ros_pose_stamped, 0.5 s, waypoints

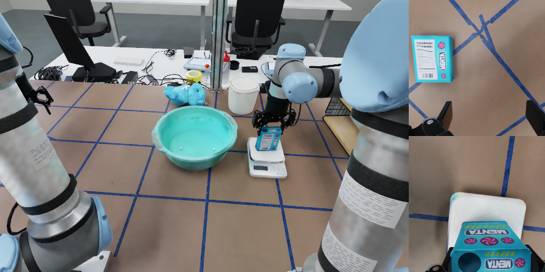R 549 -222 109, 0 0 -100, 14 -99 0, 81. L 502 633 154, 0 1 -100, 77 -64 0, 87. Camera -111 -18 674, 74 5 -67, 7 -100 1
right_pose: {position: {x: 0.5486, y: -0.2217, z: 0.1086}, orientation: {x: 0.998, y: 0.070, z: 0.001, w: 0.001}}
right_gripper: {position: 0.0811}
left_pose: {position: {x: 0.5019, y: 0.6329, z: 0.1544}, orientation: {x: -0.906, y: -0.424, z: -0.003, w: 0.002}}
left_gripper: {position: 0.0874}

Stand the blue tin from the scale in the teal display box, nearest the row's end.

right_pose: {position: {x: 0.5476, y: -0.2280, z: 0.1432}, orientation: {x: 0.997, y: 0.071, z: -0.002, w: 0.002}}
right_gripper: {position: 0.0407}
left_pose: {position: {x: 0.4826, y: 0.6592, z: 0.1478}, orientation: {x: -0.906, y: -0.424, z: -0.002, w: 0.001}}
left_gripper: {position: 0.0880}
